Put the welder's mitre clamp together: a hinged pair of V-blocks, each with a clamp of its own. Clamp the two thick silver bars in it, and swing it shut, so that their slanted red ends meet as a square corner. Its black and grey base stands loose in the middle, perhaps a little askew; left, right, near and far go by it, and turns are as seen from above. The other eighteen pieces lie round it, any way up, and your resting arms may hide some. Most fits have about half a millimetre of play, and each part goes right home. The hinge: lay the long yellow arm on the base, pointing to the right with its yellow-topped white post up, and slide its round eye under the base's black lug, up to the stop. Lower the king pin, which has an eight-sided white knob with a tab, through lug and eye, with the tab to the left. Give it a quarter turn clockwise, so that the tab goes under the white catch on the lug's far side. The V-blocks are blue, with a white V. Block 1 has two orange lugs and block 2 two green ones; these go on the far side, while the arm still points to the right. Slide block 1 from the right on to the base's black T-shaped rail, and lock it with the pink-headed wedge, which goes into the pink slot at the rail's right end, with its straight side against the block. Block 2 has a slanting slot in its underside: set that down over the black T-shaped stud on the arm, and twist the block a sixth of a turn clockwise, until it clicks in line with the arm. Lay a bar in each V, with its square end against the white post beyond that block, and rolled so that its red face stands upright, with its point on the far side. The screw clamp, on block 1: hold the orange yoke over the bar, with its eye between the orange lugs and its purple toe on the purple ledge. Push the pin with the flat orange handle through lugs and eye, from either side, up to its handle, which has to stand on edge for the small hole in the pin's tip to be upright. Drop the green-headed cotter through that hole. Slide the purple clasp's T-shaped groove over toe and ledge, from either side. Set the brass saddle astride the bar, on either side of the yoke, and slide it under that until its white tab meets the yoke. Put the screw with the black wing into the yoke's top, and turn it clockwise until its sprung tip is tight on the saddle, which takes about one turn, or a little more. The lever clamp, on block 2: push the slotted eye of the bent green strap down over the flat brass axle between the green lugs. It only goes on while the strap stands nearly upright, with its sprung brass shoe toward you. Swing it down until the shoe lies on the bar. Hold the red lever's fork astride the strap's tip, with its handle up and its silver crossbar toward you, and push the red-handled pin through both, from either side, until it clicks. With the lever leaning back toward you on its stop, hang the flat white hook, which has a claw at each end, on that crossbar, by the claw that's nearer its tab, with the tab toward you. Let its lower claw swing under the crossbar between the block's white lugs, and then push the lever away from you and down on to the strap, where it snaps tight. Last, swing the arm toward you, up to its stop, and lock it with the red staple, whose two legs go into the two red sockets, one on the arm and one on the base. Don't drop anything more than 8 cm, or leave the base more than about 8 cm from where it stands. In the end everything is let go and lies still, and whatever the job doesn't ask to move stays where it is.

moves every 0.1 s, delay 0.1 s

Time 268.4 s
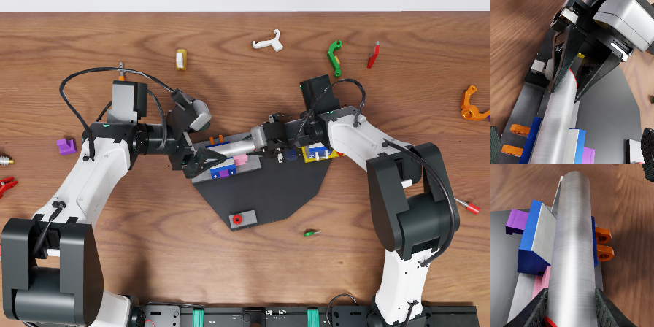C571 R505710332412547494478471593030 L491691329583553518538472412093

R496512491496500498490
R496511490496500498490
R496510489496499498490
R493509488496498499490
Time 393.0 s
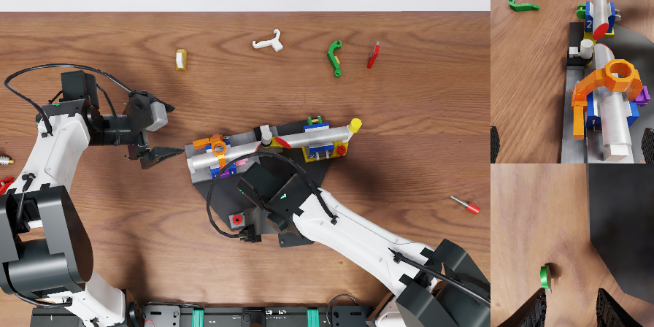C571 R532713291518598510487492599034 L471690335584549523524504403094

R516505487494492496500 L499498501
R515504488495493496500 L499498500
R515504487495494496500
R515504487495494497500
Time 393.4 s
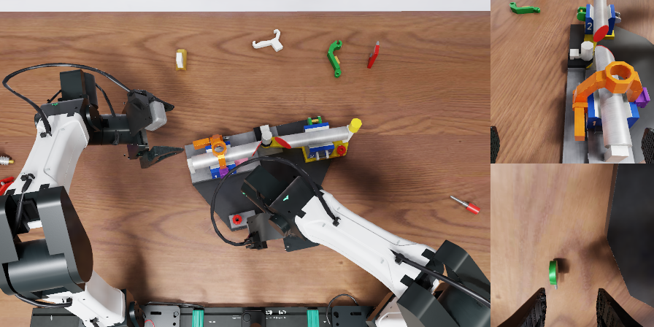C571 R534713289519598508480496598034 L471690335584549523525504403094

R513503489496495497500
R511503491496497497500
R510503493497498498500
R510503493497499498500
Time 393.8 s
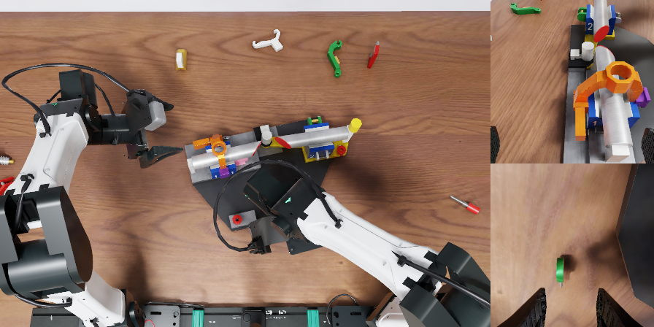C571 R535714288519598507476498597034 L471690335584548523524504403094

R510503493497500498500
R509502493497500498500
R509502493498500498500
R509502493498500498500
R509502493498500498500
R509503493498500498500
R509502493498500498500
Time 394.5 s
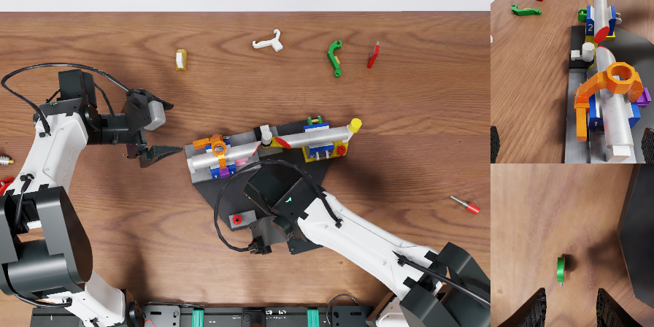C571 R536714288520598507476498597034 L471690336584548524524505403094

R507502495
R507501495
R507501495
R507501496
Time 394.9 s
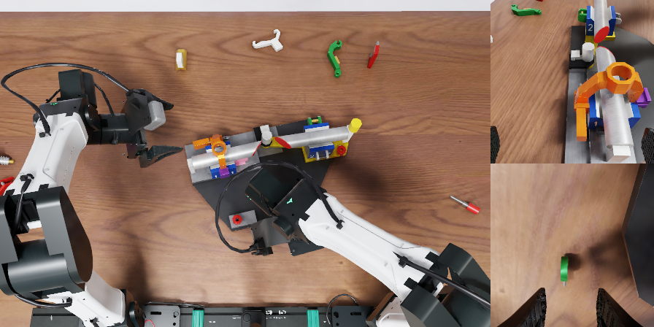C571 R536714288520598507476498597034 L471690336584548524524505403094

R506502496
R506502496
R506502495
R506502495
R506502496
R506502495
R506502495
R506502496
R506502496
R506502495
R506503495499500492500
R506504495501501486500
R505505497503502482500
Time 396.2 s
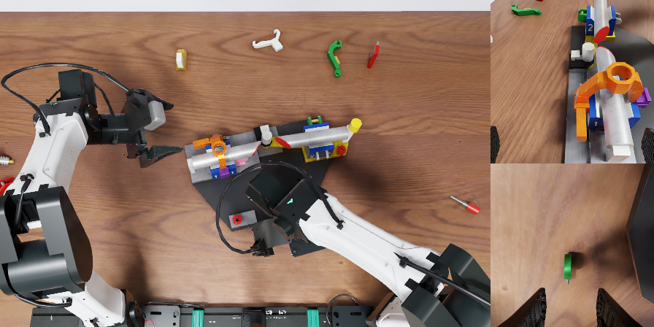C571 R537714286524597505475502597034 L471690336584548524524505403094

R501504503506503480500
R500502507508503480500
R500502508509503479500
R501502507510503479500
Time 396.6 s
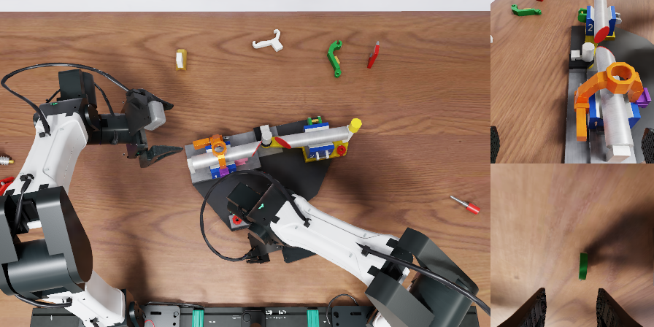C571 R537715284543590506476505597034 L471690336584548524524505403094

R500502507510503479500
R503504508509502486500
R504507509508501492500
R505505508506501496500
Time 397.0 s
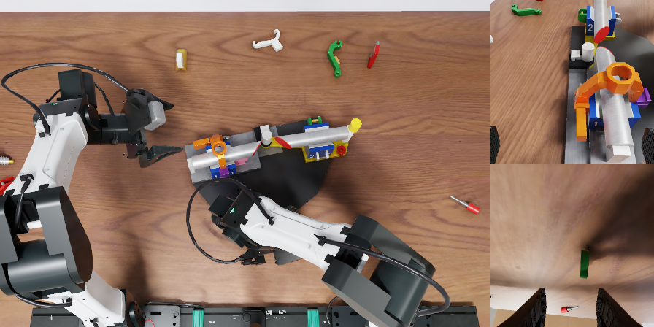C571 R537716285556582510478503598034 L471690336584548524524505403094

R507507506504500496500
R509509504502500495500
R512509502501500494500
R514510501501500494500
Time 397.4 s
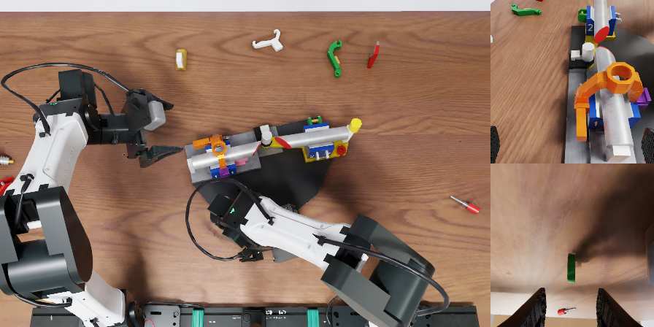C571 R536717286555583512478500598034 L471690336584548524524505403094

R514511501501500494500
R513508501500500494500
R512506501500499494500
R511505501500499494500
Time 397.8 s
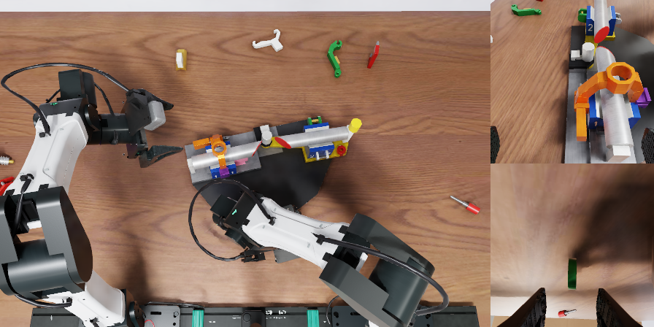C571 R538719287555583512479500598034 L471690336584548524524505403094

R510505501500499494500
R510505501500499494500
R509505501500499494500
R510505501500500494500
R509505501500500495500
R509504501500499495500
R509504501500499495500
R509504501500499495500
R509504501500499495500
R509504501500499495500
R508504501500500495500
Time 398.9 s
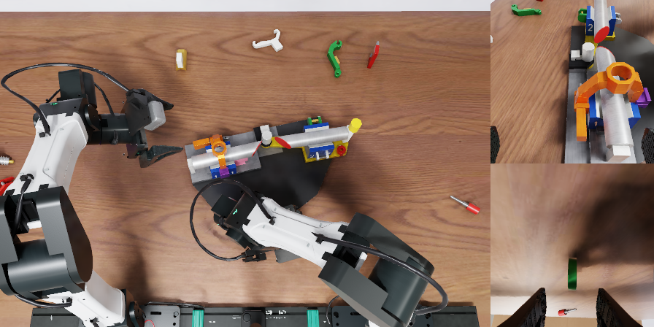C571 R539719287557581513479500598034 L471690336584548524524505403094

R506503500500500496500
R503501500
hold
hold
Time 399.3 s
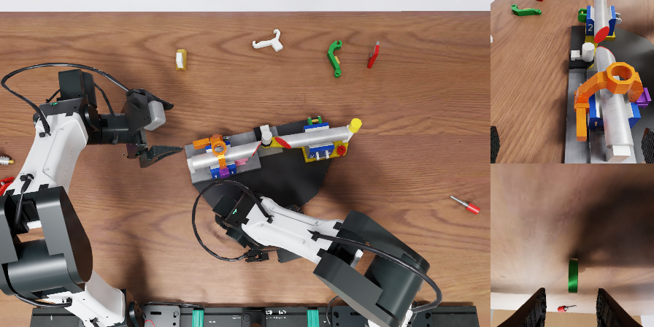C571 R540720287559580513478500598034 L471690336584548524524505403094

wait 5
R501500500
R500501501
hold
hold
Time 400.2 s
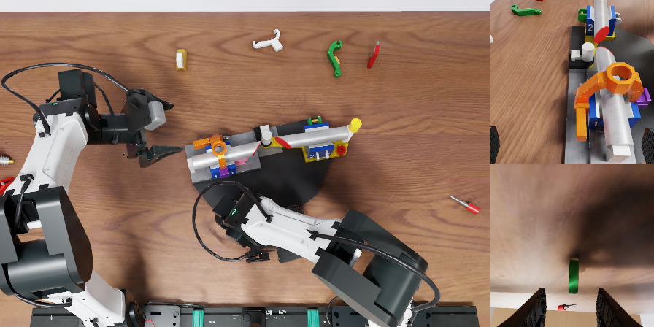C571 R540720287560579513478501598034 L471690336584548524524505403094

hold
hold
R500499501500500501466
R500499501500500501466
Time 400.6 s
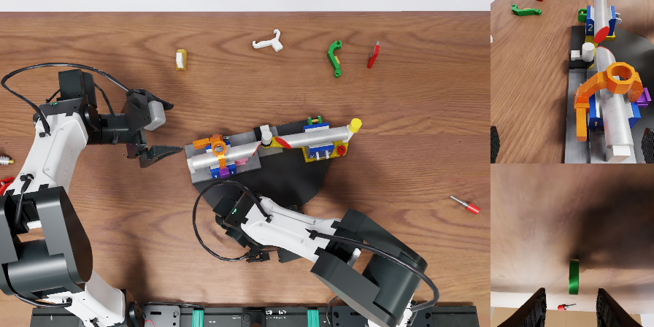C571 R540720287560579513478501598012 L471690336584548524524505403094

R499500501500500501489
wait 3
R499492500
R499484500
R498471501
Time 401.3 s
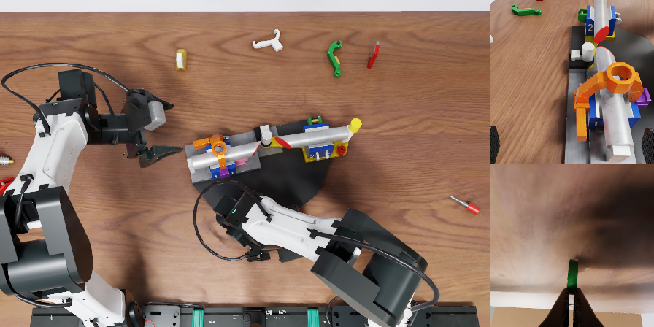C571 R542719286562578511479503598005 L471690336584548524524505403094

R492461504502500504496
R476451515504501512496
R464446522504502519496
R462452523498504523496
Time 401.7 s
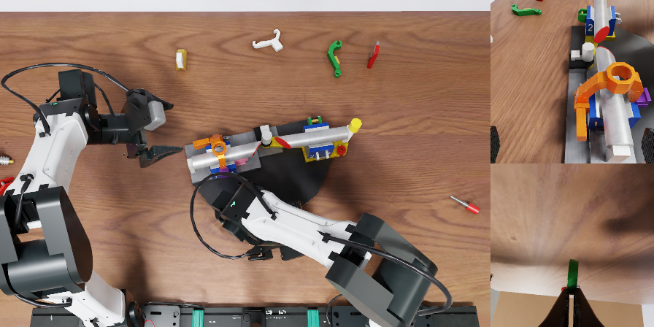C571 R539707289560579511480502598005 L471690336584548524524505403094

R465459518492505524496
R470469513487504525496
R471475510485503525496
R473481509484501525496
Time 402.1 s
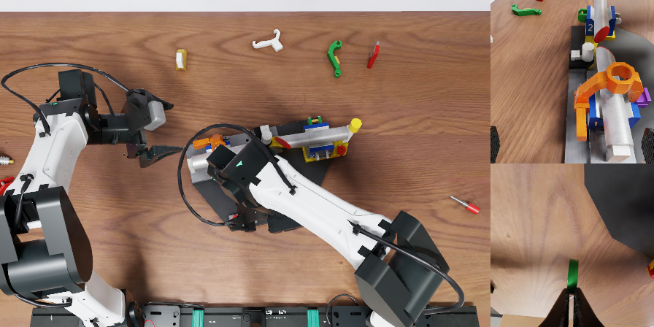C571 R531696296542591500488506599005 L471690336584548524524505403094

R473484509484500526496
R473488510484500526496
R473488511485499527496
R472488513487499528496
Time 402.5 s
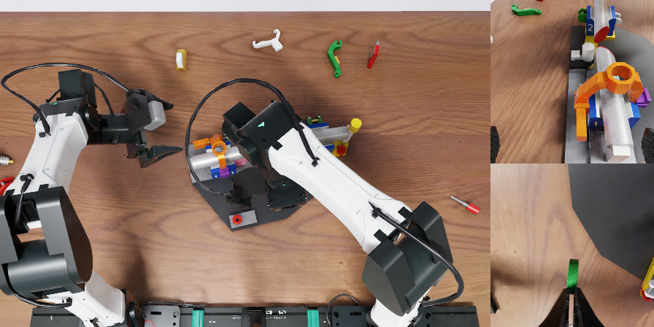C571 R527692302520597487490516598005 L471690336584548524524505403094

R472487514488498529496
R472486517490498530496
R471486519492497531496
R472485521494497532496
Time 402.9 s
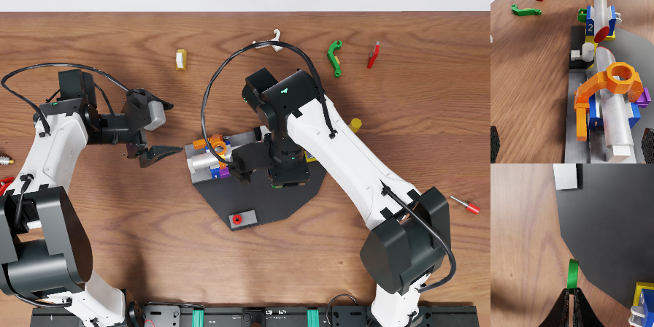C571 R522691309496597477488522597005 L471690336584548524524505403094

R471485524496497533496
R472484527499498533496
R472483530501498533496
R473483531502498533496
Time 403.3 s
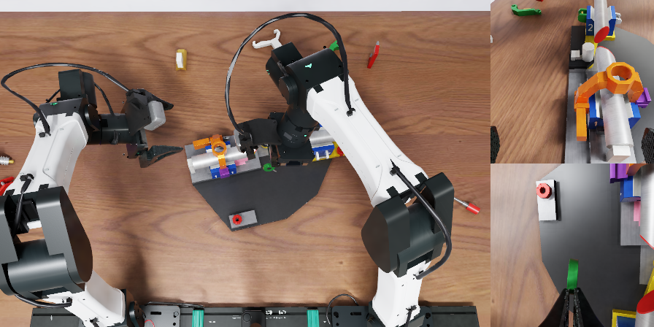C571 R518689318470592475484521597005 L471690336584548524524505403094

R474483532503498533496
R474485533505498533496
R473486534506498533496
R467491532507497532496
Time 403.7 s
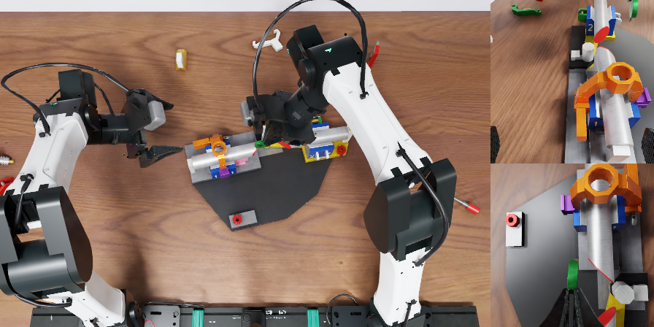C571 R514690330446582481482511598005 L471690336584548524524505403094

R464496529507497530496
R467496518504497524496
R471502504499497518496
R473507496497497513496
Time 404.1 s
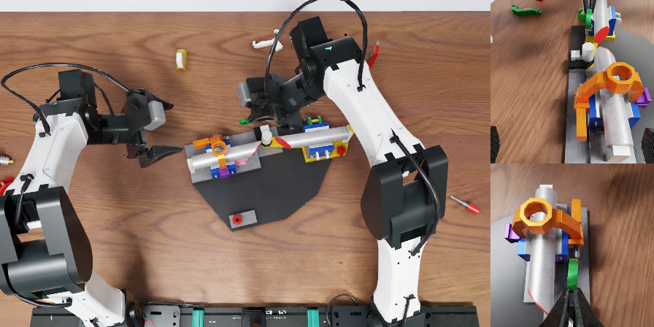C571 R506691341429570489480495598005 L471690336584548524524505403094

R474510493496498510496
R475510491495498508496
R477507490494498507496
R481504490495498506496
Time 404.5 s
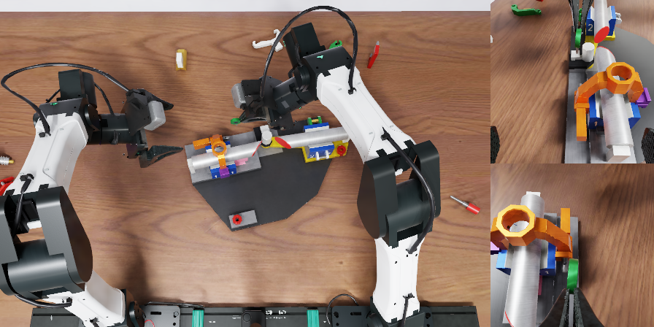C571 R502696342426567489480493598005 L471690336584548524524505403094

R486504491495498506496
R488504491495498505496
R488506492496498505496
R488507492496498505496
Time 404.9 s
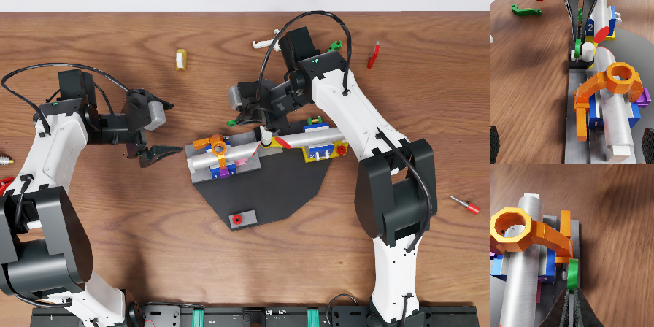C571 R501698342426566489480493598005 L471690336584548524524505403094

R488507491495498505496
R488504490495498505496
R489501491496498505496
R489498491496498505496
